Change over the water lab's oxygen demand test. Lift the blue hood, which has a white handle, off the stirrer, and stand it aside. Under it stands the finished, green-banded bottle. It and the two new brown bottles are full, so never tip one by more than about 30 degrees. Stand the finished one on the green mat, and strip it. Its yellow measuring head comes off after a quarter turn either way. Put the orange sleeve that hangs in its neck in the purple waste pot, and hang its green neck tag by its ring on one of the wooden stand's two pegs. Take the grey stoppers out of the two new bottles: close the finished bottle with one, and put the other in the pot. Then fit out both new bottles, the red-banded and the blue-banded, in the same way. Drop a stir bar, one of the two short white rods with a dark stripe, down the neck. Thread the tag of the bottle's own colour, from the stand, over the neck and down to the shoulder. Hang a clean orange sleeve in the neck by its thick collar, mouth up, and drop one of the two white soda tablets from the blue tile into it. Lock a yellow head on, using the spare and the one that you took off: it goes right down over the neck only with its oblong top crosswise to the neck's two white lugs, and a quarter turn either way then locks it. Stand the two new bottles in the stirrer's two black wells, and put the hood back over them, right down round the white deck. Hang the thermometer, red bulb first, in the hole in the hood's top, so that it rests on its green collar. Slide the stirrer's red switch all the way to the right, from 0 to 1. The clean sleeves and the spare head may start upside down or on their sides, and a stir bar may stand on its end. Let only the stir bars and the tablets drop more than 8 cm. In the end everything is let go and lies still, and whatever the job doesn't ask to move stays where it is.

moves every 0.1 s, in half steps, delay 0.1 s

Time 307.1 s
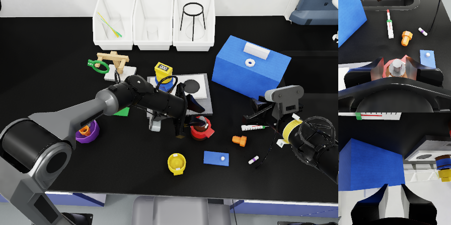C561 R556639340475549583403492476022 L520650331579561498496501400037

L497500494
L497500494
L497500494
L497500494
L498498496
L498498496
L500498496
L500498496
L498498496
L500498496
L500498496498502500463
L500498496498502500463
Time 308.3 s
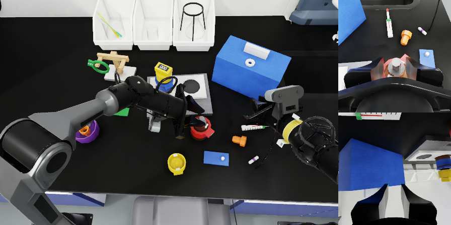C561 R556639340475549583403492476022 L519650331579561497496501400029

L500498496498502500479
L498498498500502500485
L498498498500502500485
L498498498500502500485
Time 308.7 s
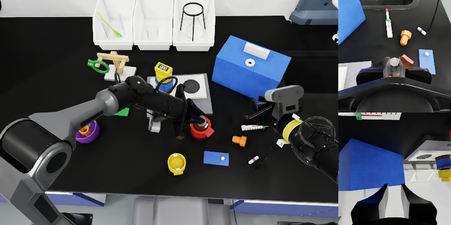C561 R556639340475549583403492476022 L519650330579561497496501400015

L500480496
L500460496504504498490
L500460500502502498490
L500466502500498500490
L498478504
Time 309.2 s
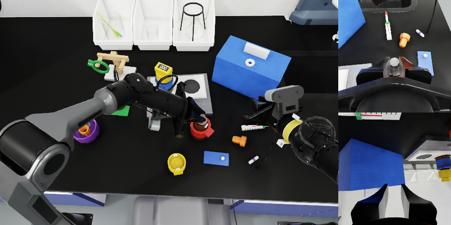C561 R556639340475549583403492476022 L520647330579561496494501400015

L498486504
L498488502
L500488502
L500486502
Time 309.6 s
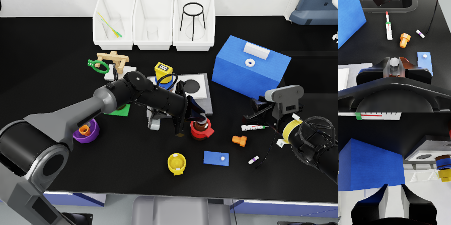C561 R556639340475549583403492476022 L519646330579561496496500400015

L500488502
L500488502
L500488502
L500488502
L500488502
L500490502
L500492502
L500496500
hold
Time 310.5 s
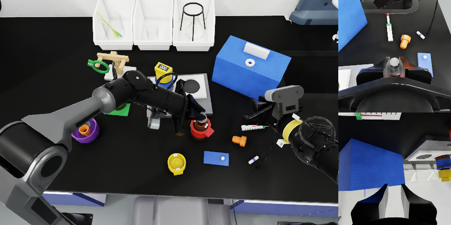C561 R556639340475549583403492476022 L519645330579561497496501400015

hold
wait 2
L485482513500496500490
L470464529502492498490
L434464552500484500490
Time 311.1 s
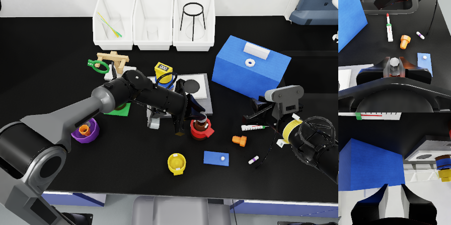C561 R556639340475549583403492476022 L519643331579561497496501400015

L404474575500476500490
L381490583498472502490
L373502582500470502490
L366506572498470500490
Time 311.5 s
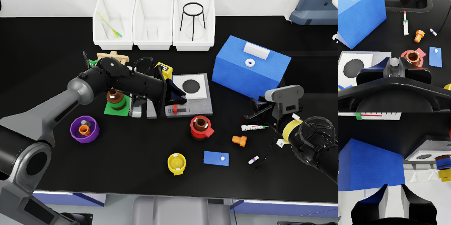C561 R556639340475549583403492476022 L503638343579561508509501400015

L361508567498470500490
L359508557498472500490
L356508549498472500490
L365508534500474500490
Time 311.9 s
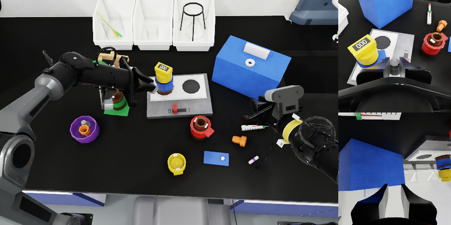C561 R556639340475549583403492476022 L480638354576561522527501404015

L372506526500476500490
L393506516500478500490
L411508510500482498490
L428522508498486498490
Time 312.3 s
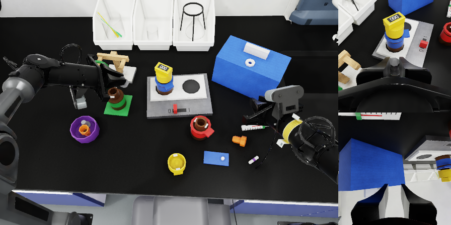C561 R556639340475549583403492476022 L459637360572560534542502409015

L441536509496488498490
L460542506496492498490
L476546502496496498490
L488538501
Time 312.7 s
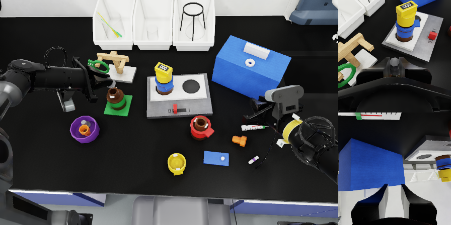C561 R556639340475549583403492476022 L449640360569561539547503412015

L494526503
L498520504
L498518504
L498518502
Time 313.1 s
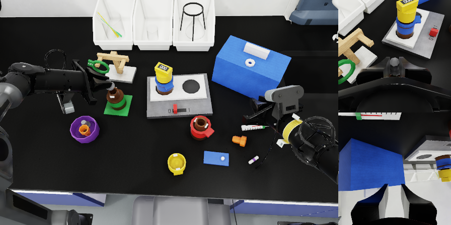C561 R556639340475549583403492476022 L448642360569561539547503412015

L500518502
L500518502
L500518502
L500518502
L500518502
L498516502
L498516504
L500516502
L500516502
L500516504
L500516504
L498516502
L498516502
L500516504
L500516502
L500516502
L498516504
L500516504
L500516502
L498516502
L498516504
L500516504
L500516502
L500516502
L500516502
L500516502
L498516504
L498514502
L500510502
L500508500
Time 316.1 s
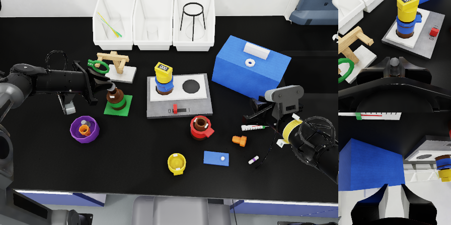C561 R556639340475549583403492476022 L448643361569561538547502412015

L500506500
L500506500
L500506500
L500506500
L500506500
L500506500
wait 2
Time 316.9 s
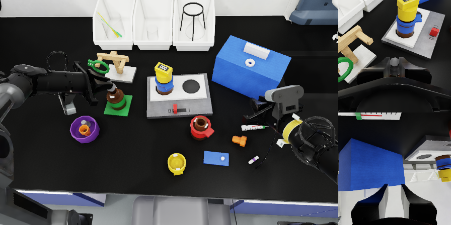C561 R556639340475549583403492476022 L448644361570561538548501412015

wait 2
L502510498
L504518498
L504518498
L502518500498502502490
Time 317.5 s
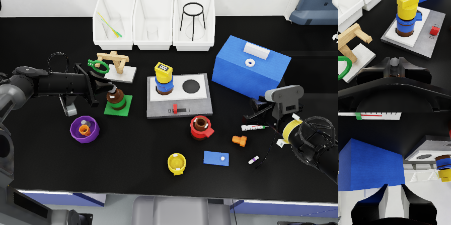C561 R556639340475549583403492476022 L448645360570561538548501412015

L500516502
L500516502
L500516500
L500514500
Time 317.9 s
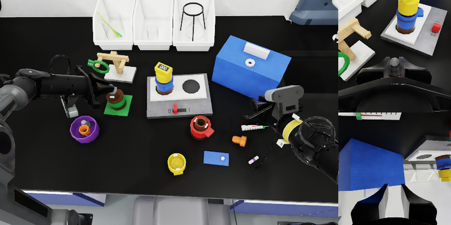C561 R556639340475549583403492476022 L448648361569561538548500412015

L500510500
L500506500
L500504498
L500504498
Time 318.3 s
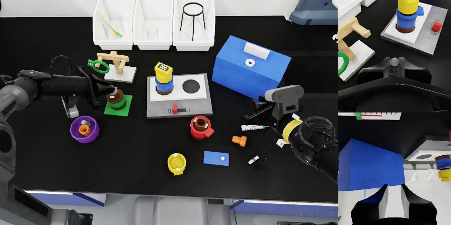C561 R556639340475549583403492476022 L448649361570561538547501412015

L500504498
L500504498
L500504498
L500504498
L500504498
L500504498
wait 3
R529508509492516501507 L500504498500500500528
R556516517482532502507 L500504500500500500528
R588534514468552503500 L500502500500500500521
R603548507459564508500 L500494502
R601562485449568511500 L496468498
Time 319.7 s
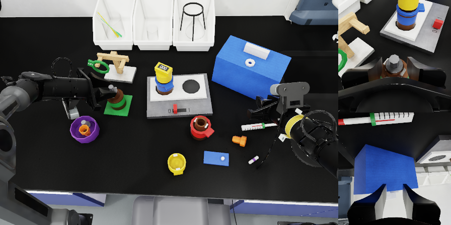C561 R565642342489557581401490493028 L448651360569562538548500412041

R593568468445568515500 L491448495506502499500
R573570445439564517500 L485434491
R556570431436560520500 L481424492
R531564415432556522500 L464424497504494498500
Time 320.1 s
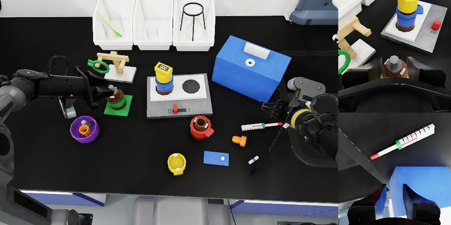C561 R578652337510579561408484535028 L446647360569562538547502412041

R514560404428552527500 L448426503502488498500
R483550401429548534500 L437436510502480498500
R461542403431544542500 L433446516502478498500
R468528429451528531500 L439456515502478498500
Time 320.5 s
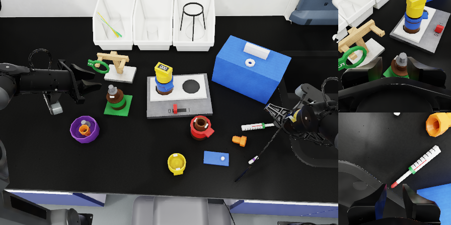C561 R579660326507596527425487565028 L438639361566562543554502416041

R484516451469514515500 L445460515502480498500
R497510468482502504500 L455470512500484496500
R504508474486498499500 L463478509500486496500
R504508474486498499500 L478482506500492496500
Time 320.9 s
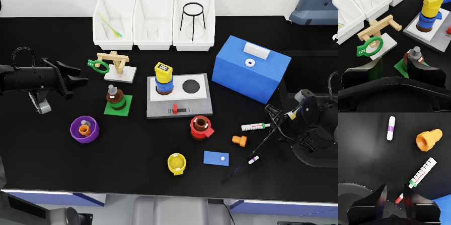C561 R576662322498599516434487574028 L428636363561562550563501422041

R504508474486498497500 L488484505
R503508472486498497500 L496484504
R503508472486498497500 L498484504
R503508472486498497500 L498484504
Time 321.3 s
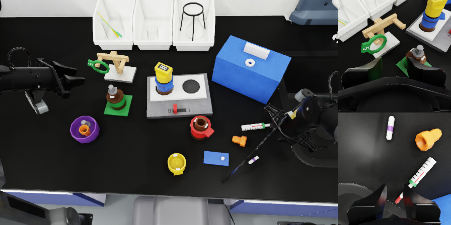C561 R576662322498599516434487574028 L426636363560562551565500424041

R503508472488498497500 L498484504
R503508472488496497500 L498484504
R504508478490496499500 L500488502
R504508478490496499500 L500492500
R504508478490496499500 L500494500
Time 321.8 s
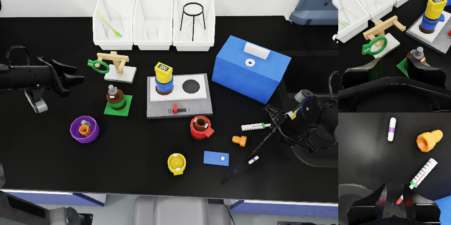C561 R576662321498599515434488574028 L426635363560561551565500424041

R502508478490498499500 L500496500
R502508478490498499500 L500496502
R502508478490498499500 L500496502
R502508478490498499500 L500496500
R502508478490498499500 L500496500
R502508478490498499500 L500496500
R502506482492498499500 L500496500
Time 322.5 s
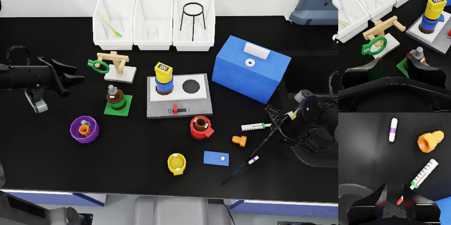C561 R576662321498599514433489574028 L426635363561561551565500424041

R503506486494498499500 L500496500
R503506490 L500496500
R503504492
R503504492
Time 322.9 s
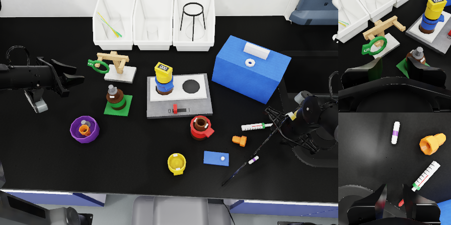C561 R576662319498599512433490574028 L426635363561561551565500424041

R503504492
R503504494
R503504494
R503504494
R503504494
R503504494
R501504494
R501504494
R500502496
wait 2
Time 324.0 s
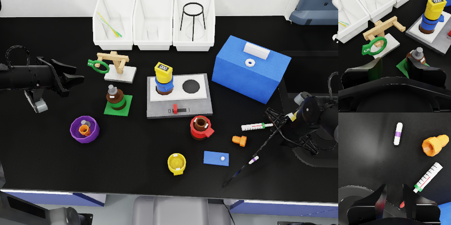C561 R576663319499599511433491573028 L426635363560561551565500424041

hold
R478488496491506511500
R455476494482510524500
R440474479471516533500
R430476462465518539500
R440484453463518535500
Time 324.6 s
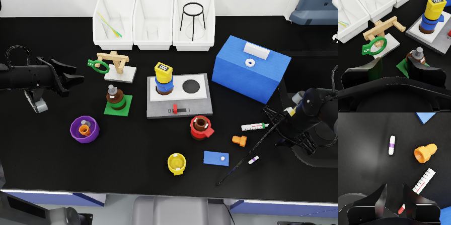C561 R571661317489599501437493577028 L426635363560561551565500424041

R446488455465516531500
R456496458470514525500
R460502459472512523500
R467512471480510518500
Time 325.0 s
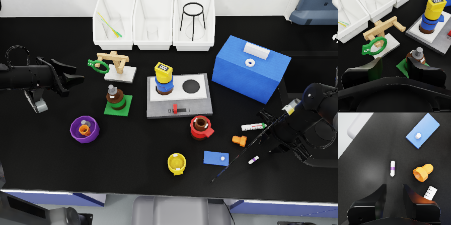C561 R564660310475596486443498582028 L426635363560561551565500424041

R470522479483506514500
R476516484489504511500
R483506489493502509500
R483500491495502507500
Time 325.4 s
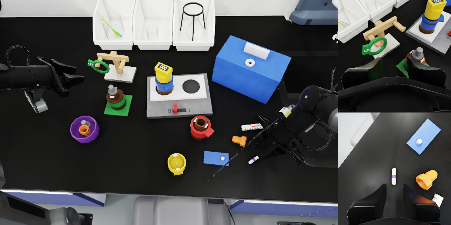C561 R562663308471594480445501584028 L426635363560561551565500424041

R485498491495502507500
R485498491495502507500
R485496491495502507500
R485496491495502507500
R485496491497502506500
R485496491497502506500
R485496491495502507500
R485496489495502507500
R485496489495502507500
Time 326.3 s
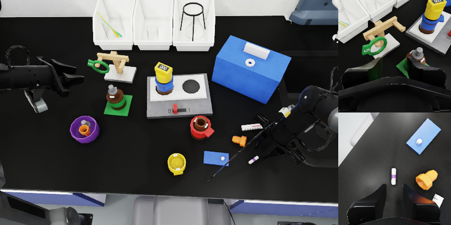C561 R562664308471594480445500584029 L426635363561561551565500424041

R485496489495502507500
R485496489495502507500
R485496489495502507500
R487496489495502507500
R491496491
R493498493
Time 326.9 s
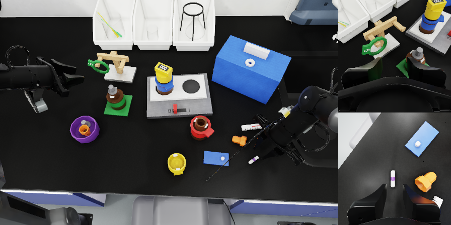C561 R561663308469593480446500584029 L426635363561561551565500424041

R495498494
R498498496
R493510495
R491522493
R491520495
R492522497
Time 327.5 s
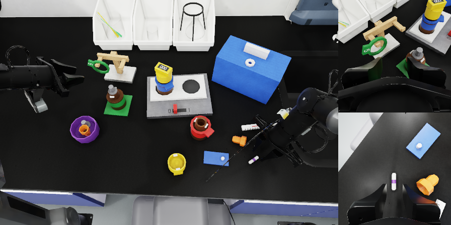C561 R560665307468592478446501584029 L426635363561561551565500424041

R494520497
R493522495
R496516496
R496514500
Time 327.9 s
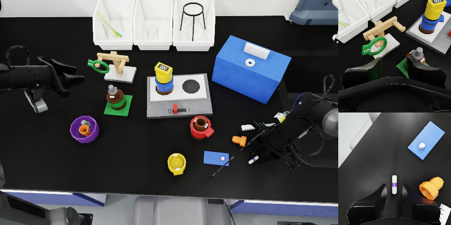C561 R559668306468592478446501584029 L426635363561561551565500424041

R496514502
R498518500
R498520500
R498514500
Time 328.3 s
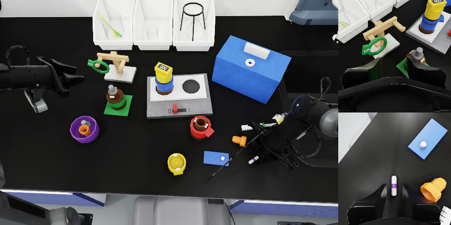C561 R559671306468592479446501584029 L426635363561561551565500424041

R498508500
hold
hold
hold
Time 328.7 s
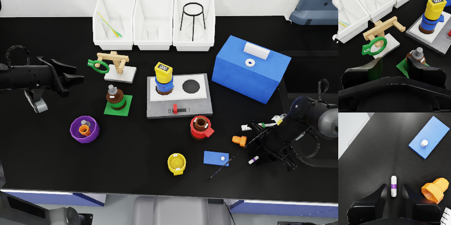C561 R559672306468592479447501585029 L426635363561561551565500424041

R498502500500500500472
R498502500500500500472
R500502500500500500485
R500500500500500500494
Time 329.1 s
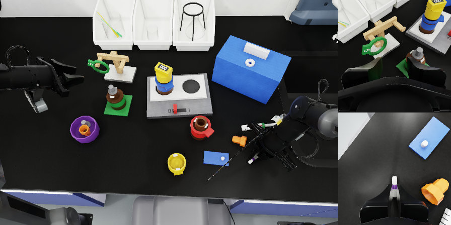C561 R559672306468592479446501584007 L426635363561561551565500424041

R500500500500500500494
R500502500500500500494
R502486504502500500494
R503470506
R502464504
R504462502
R506472501
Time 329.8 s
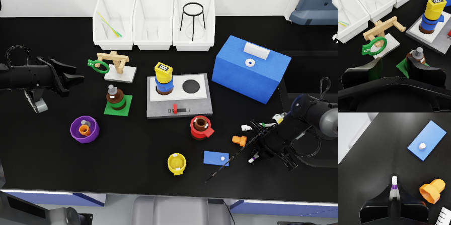C561 R558669306467592478446500584007 L426635363561561551565500424041

R506482503
R507488505
R507488505
R507488505
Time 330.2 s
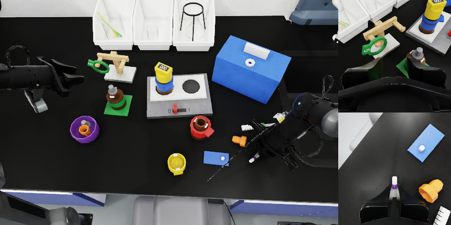C561 R558668306467592478446501584007 L426635363561561551565500424041

R507490505
R507490505
R507490505
R507490505
R507490505
R504490504
R502494502
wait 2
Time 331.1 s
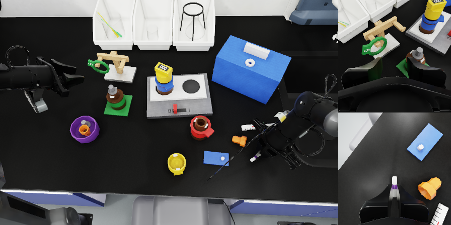C561 R559667306468592479446500584008 L426635363561561551565500424041

hold
R493476513508492503494
R486454521519482506494
R474444541539466511494
R463444554553452511494
R451448561561442513494
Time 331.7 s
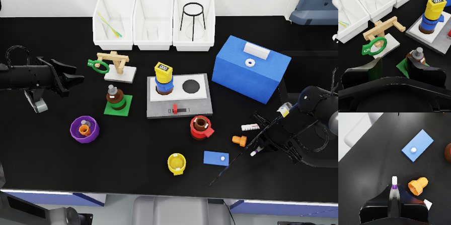C561 R557660310467593487438489577008 L426635363561561551565500424041

R446450569565438512494
R444450567567436510494
R442450567569438510494
R438450566571438508494
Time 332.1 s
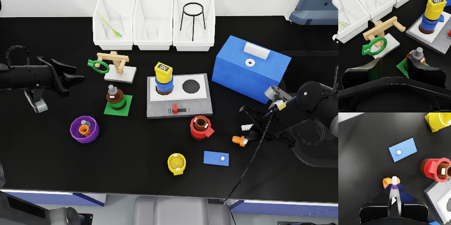C561 R550653317463593503417466545008 L426635363561561551565500424041

R435450564573440508494
R433454560573442506494
R435458554573442506494
R432460550570444502494
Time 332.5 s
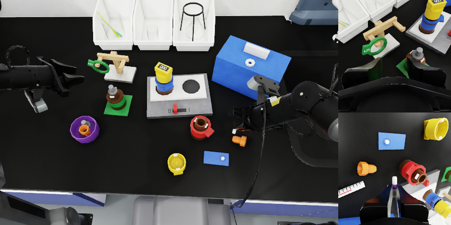C561 R540647324456588518411455499008 L426635363561561551565500424041

R434462546572444502494
R434470544570446498494
R434476544570448496494
R439480538566454492494
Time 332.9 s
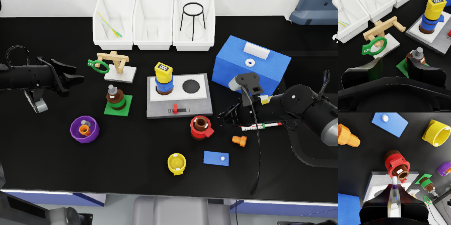C561 R530643328447579530419463453008 L426635363561561551565500424041

R447486533562458492494
R456494526551466491494
R462498521545470492494
R470504519537478493494
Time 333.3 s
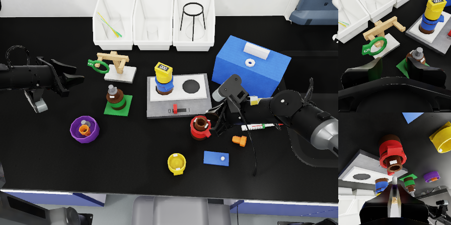C561 R521641329441572536436485425008 L426635363561561551565500424041

R475510516530484493494
R483518514522490496494
R489522511516494497494
R493516511510500499494
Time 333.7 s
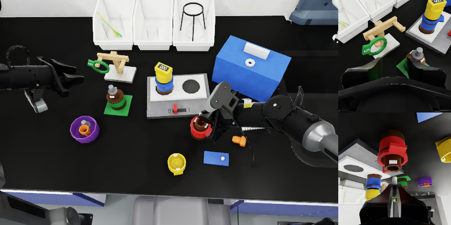C561 R517644329438569537447498415008 L426635363561561551565500424041

R497506512506504499494
R499498514504506502494
R499496512502506502494
R499496512502506502494
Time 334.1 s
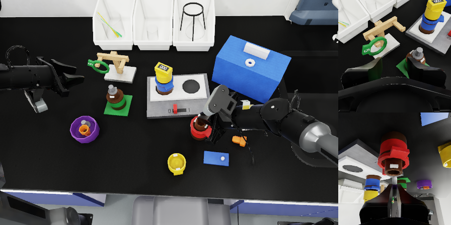C561 R516646329439569538448501414008 L426635363561561551565500424041

R499496512502508502494
R499496512502508502494
R499496512502506502494
R499496512502506502494
R499496512502508502494
R499496514502508502494
R499496514502508502494
R501496514502506502494
R501496514502506502494
R499496512502508502494
R499496512502508502494
R499496514502508502494
R501496514502508502494
R500500518504510504494
R500506522504512504494
R500506522504510504494
R499508516502508502494
R501510510
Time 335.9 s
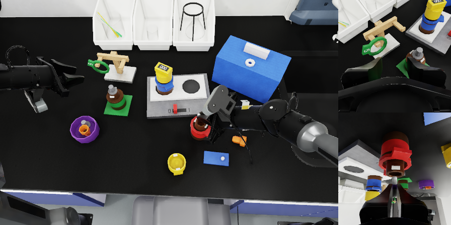C561 R516647331439568540447501415008 L426635363561561551565500424041

R501514506
R500514504502504500494
R501512506
R501506508
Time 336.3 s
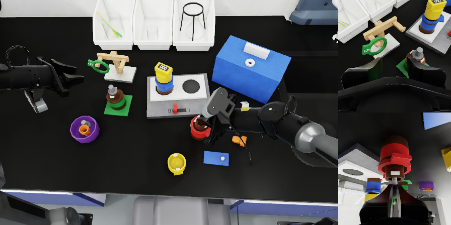C561 R516649330439569539447501415008 L426635363561561551565500424041

R501502508
R501498508
R499498508
R499498510
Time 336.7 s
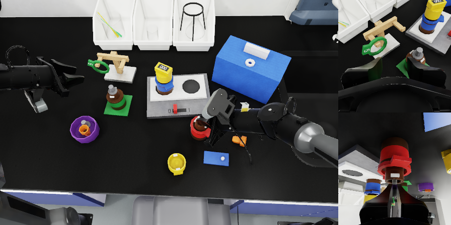C561 R516650330439569539447502415008 L426635363561561551565500424041

R499498508
R499498508
R499498508
R499498508
R499498508
R499498508
R499498508
R501498508
R500498504
hold
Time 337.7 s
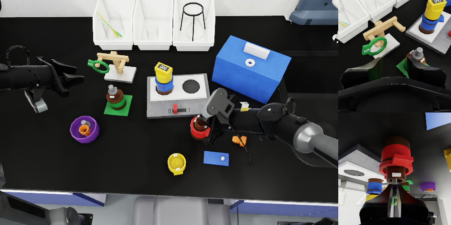C561 R516650331440568541445502416008 L426635363561561551565500424041

hold
hold
R500498500500500500540
R500498502500500500540
R500498500500500502533
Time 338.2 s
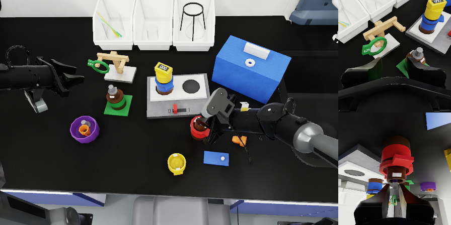C561 R516650331440568541445502416027 L426635363561561551565500424041

R500498500500500500513
hold
hold
hold
